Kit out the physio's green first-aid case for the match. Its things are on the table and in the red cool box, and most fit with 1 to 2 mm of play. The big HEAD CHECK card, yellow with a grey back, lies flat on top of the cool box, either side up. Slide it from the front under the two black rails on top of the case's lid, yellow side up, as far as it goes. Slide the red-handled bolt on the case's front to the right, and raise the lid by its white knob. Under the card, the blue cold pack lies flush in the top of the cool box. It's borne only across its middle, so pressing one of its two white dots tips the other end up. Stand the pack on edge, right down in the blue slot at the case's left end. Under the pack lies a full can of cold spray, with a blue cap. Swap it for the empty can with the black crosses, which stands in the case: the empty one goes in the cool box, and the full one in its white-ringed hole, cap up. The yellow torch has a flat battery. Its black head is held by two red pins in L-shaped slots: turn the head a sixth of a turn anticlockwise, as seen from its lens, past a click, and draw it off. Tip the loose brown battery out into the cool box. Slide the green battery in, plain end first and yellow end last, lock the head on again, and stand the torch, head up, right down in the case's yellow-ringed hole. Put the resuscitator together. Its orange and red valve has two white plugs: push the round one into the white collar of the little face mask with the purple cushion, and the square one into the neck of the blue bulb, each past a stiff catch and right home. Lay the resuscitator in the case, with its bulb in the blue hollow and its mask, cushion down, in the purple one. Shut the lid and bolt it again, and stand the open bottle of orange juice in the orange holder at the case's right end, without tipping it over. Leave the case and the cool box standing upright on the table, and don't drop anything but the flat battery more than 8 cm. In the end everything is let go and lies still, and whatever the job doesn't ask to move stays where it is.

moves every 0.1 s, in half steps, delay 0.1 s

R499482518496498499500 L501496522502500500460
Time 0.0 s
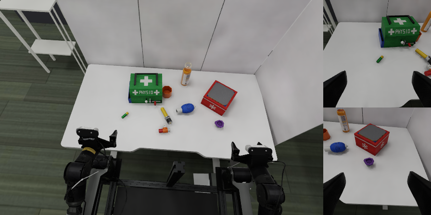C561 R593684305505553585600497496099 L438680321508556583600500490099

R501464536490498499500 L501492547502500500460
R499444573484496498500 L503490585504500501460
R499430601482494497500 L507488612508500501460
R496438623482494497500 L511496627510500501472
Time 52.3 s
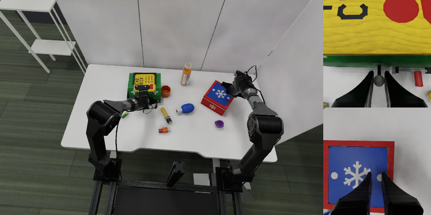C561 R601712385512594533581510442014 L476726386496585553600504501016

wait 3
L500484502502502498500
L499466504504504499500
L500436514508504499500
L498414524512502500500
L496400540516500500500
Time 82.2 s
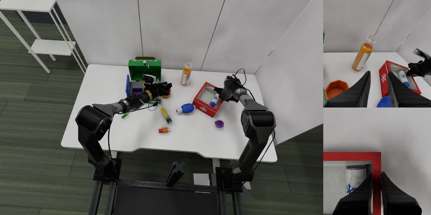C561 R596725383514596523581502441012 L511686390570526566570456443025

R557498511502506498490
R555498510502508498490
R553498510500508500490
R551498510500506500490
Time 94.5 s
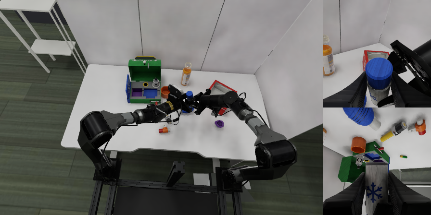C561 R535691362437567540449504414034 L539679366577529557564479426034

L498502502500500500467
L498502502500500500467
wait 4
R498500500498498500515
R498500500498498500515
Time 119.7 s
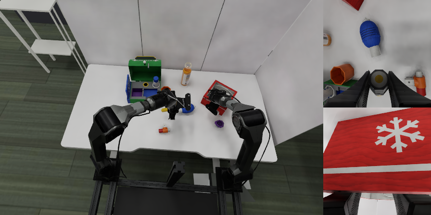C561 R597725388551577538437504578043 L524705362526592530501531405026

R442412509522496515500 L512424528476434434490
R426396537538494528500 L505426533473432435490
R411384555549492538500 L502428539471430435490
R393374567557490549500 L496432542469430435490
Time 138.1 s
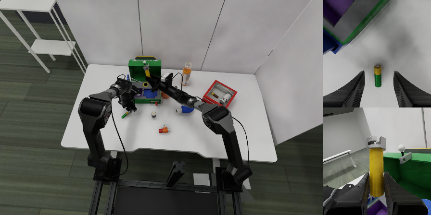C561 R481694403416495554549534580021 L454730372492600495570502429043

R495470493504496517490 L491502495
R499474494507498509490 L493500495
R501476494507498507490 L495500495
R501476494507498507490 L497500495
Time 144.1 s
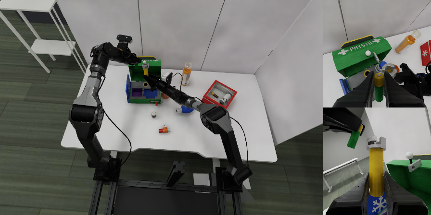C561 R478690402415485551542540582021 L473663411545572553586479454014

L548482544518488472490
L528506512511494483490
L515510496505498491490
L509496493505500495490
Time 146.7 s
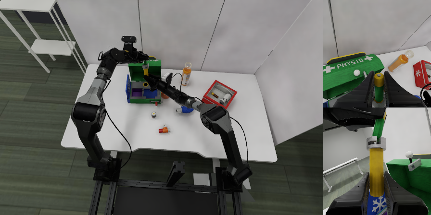C561 R478690402415485551542540582021 L480665417552560562585471457014

L500506500504500499490
L498506498509498497490
L497504493515496494490
L497504491519494493490
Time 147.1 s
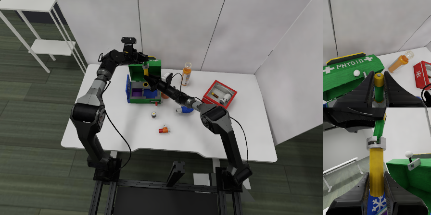C561 R479690402415485551542540582021 L480666416552557564585471456014

L495502491523494493490
L497500491521494495490
L497500491521496495490
L499498496513498496490
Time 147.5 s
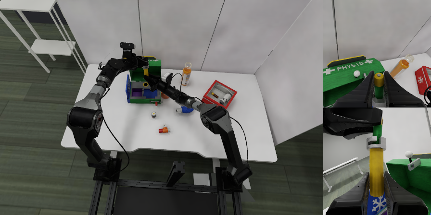C561 R479690402415485551542540582021 L480666414552547571585473456014

L498496498508500499490
L500496500
hold
hold
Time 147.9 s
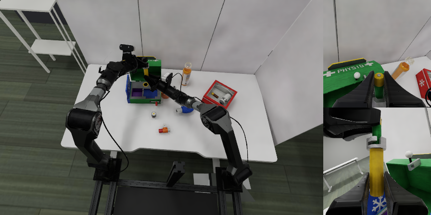C561 R479690402415485551542540582021 L480666414552543574585474455014

hold
L500496502496500501490
L499492506490502502490
L499488510488502502490
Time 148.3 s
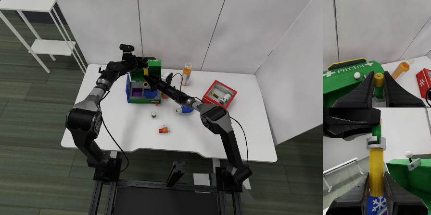C561 R479690402415485551542540582021 L479665414551544574586475455014

L498488512485504504490
L498496514481504505490
L498496514477504505490
L492496515475506506490
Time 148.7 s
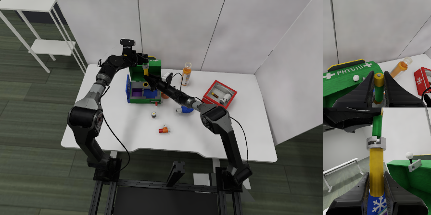C561 R479690402415485551542539582021 L480662416552549569585473455014

L486496514475504506490
L491506507481504505490
L500514498487502504490
L500516498493500503490
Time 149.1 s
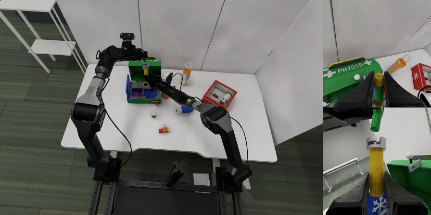C561 R479690402415485551542539582021 L480660417553557563585470456014

L498514502
L500512502
L500512502
L500512502
L500512502
L500510502
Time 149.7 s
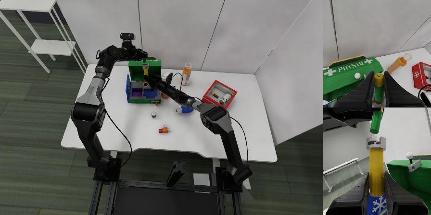C561 R479690402415485551542539582021 L479661417552558562585471456014

L500508502
L500506500
hold
hold
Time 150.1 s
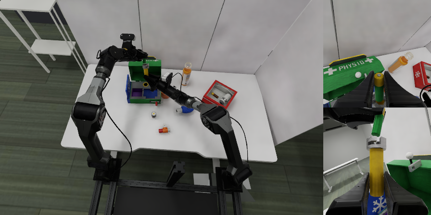C561 R479690402415485551542539582021 L479662418552559562585471457014

hold
L503502496
L503506494
L505508495
L505504495500500502490
L503498496
L500496498
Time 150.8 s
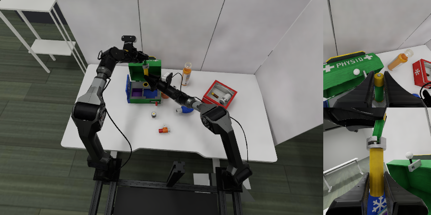C561 R479690402415485551542539582021 L480665416552561560585470456014

L500496500
L500494502
L499494504
L499494506
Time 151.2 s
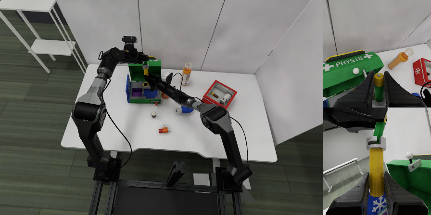C561 R479690402415485551542539582021 L481666416552561560585471456014

L499494504506498499490
L500494502507498497490
L498496498513496496490
L497492493519496493490
L497490491526494492490
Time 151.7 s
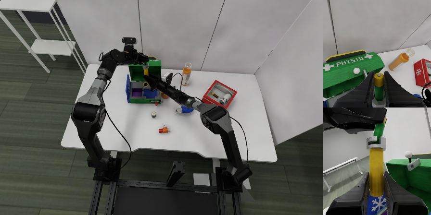C561 R479690402415486551542540581021 L480667416552559562585471457014

L497488491527494492490
L497488491525494494490
L497488491523494493490
L497486495517496494490
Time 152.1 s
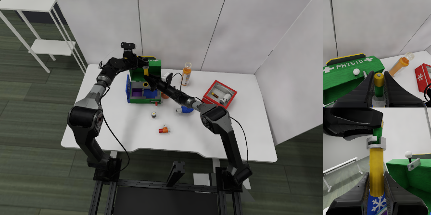C561 R479690402415486551542540582021 L480667414552550569585473455014

L498486498511498496490
L498484500506498499490
L498486500
L496486499
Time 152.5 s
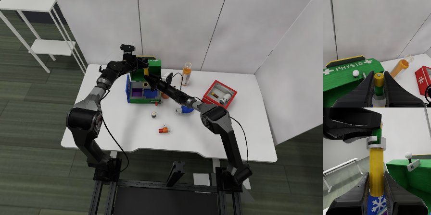C561 R479690402415485551542540582021 L480667413553546572585474454014

L496486499
L496490499
L498494500
hold
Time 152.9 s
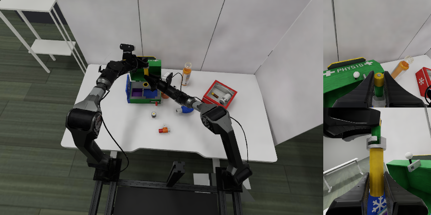C561 R479690402415485551542539582021 L480665413552545573585475454014

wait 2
L500504498
L501506496
L501512494
L503514494
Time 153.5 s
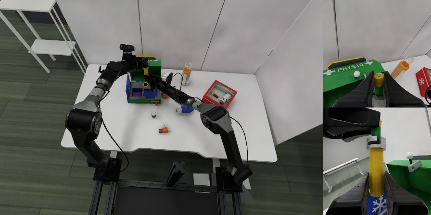C561 R479690402415485551542539582021 L480666413552545573586475455014

L503516494
L503514494
L503510494
L503506496
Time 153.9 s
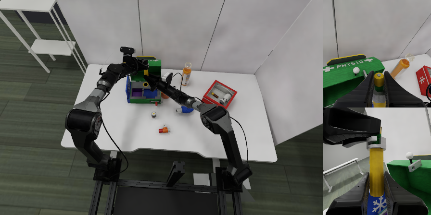C561 R479690402415485551542539582021 L480669412552545573586475455014

hold
hold
hold
hold
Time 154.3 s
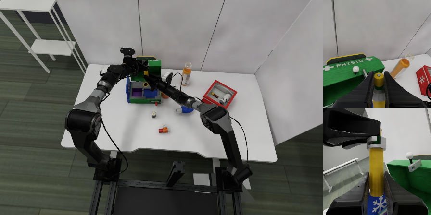C561 R479690402415485551542539582021 L480669412552545573586475455014

L502500500500500500531
L500500500500500498531
L500500500500500498523
hold
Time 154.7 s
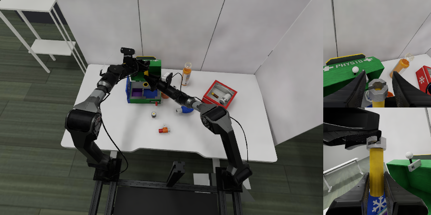C561 R479690402415485551542539582021 L480669412552544573585474455041

hold
hold
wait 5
R510506498507510491490
R521512493515518480490
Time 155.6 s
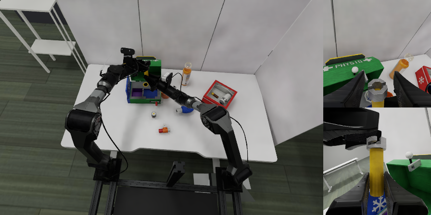C561 R479690402415485551542539582021 L480669411552544573585474455043

R541522486526530463490 L494488499
R554526480534538450490 L486478498
R565532471538540439490 L489486490499506508500
R572538468536538433490 L494496485500514516500
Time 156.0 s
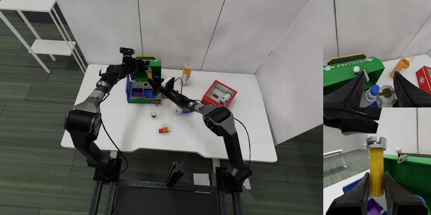C561 R485694400420493560557522579021 L479669411552544573586474455043

R572540464530532434490 L511542467498530530500
R570540464526528437490 L523586455496542542500
R557532470518520450490 L527614441495550548500
R544522474514514462490 L524634433493554549500
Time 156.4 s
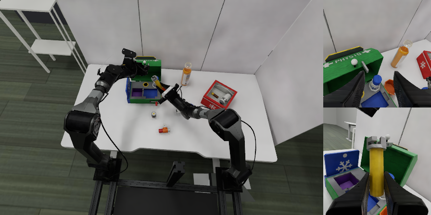C561 R499702395434510575572479566021 L481674406554553565581487443043

R524510485507508479490 L526638423493560545500
R511500492503504490490 L523634414491564543500
R505496495 L520628406492566539500
R503496496 L517622399491568535500
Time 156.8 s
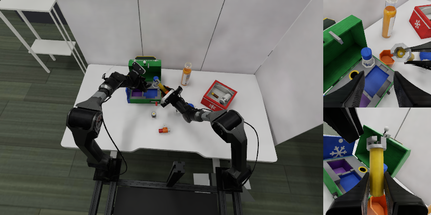C561 R504704393439515578571467562021 L485695394557569545560503420043

R501496496 L512616393491572531500
R501496496 L507612386490574529500
R501498496 L504600389490570523500
L504592393489564519500
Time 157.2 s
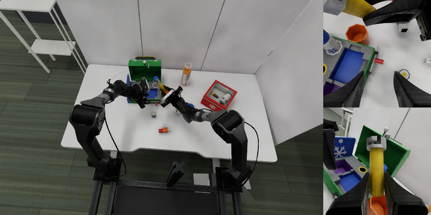C561 R504704392439515578571467562021 L487712377556580521526507404043

L513574427492544511500
L521562457493524505500
L517540480496512501500
L511522492
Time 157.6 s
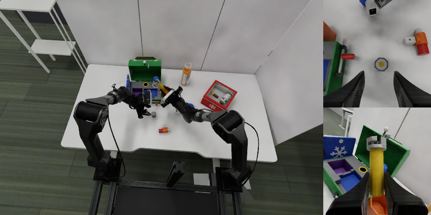C561 R504704392439515578571467562021 L489722366555583506503505400043

L505512495
L503510494
L503510494
L503510494
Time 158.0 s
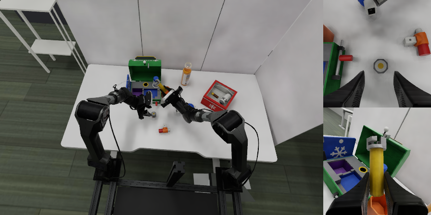C561 R504704392439515578571467562021 L490724365555583505502505400043

L503508494
L503506496
L500504498
hold
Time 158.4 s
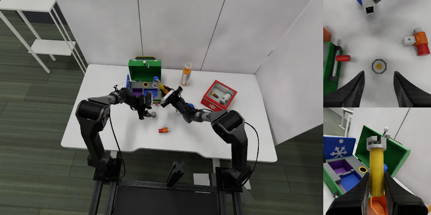C561 R504704392439515578571467562021 L490725365555584504501504400043

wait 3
L504506501
L510514501
L516524500
L522532501
L522532501
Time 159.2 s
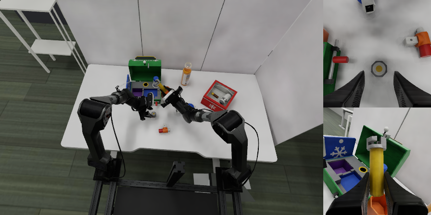C561 R504704392439515578571467562021 L492728365555584504502503400043

L520528501500498500500
L516522502
L514516502
L508510501
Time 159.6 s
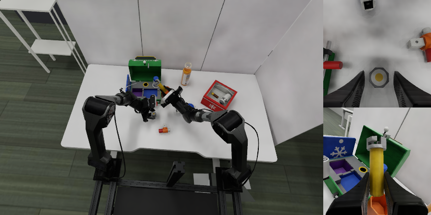C561 R504704392439515578571467562021 L495733365555584504503503400043

L504504501
hold
hold
hold
